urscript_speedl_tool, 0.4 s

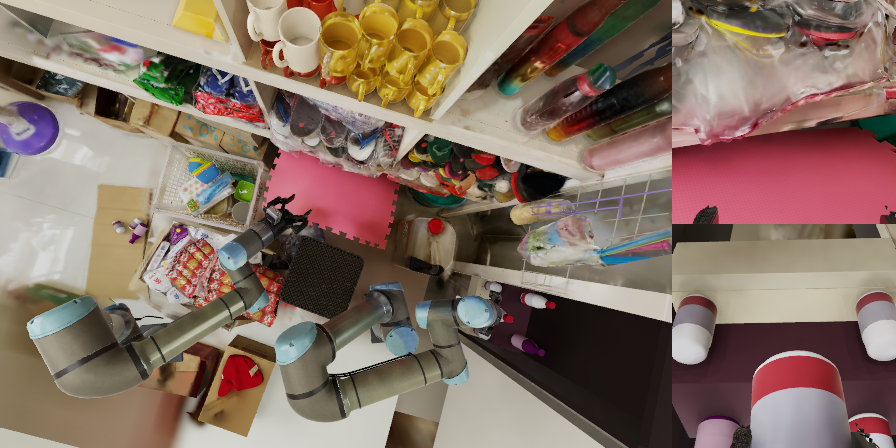R 565 909 -240, 64 74 -21, 31 0 95, 46. L -80 966 127, 61 56 57, 75 -17 -64, 76. Camera 1601, 4 100 6, 100 -4 0

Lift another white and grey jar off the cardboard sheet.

speedl(in_tool([0.000, 0.000, 0.000, 0.00, 0.00, 0.00]), a=5) # right
rq_move(235) # right
speedl(in_tool([-0.025, -0.432, -0.087, 0.60, -0.19, -0.87]), a=5) # left
rq_move(34) # left
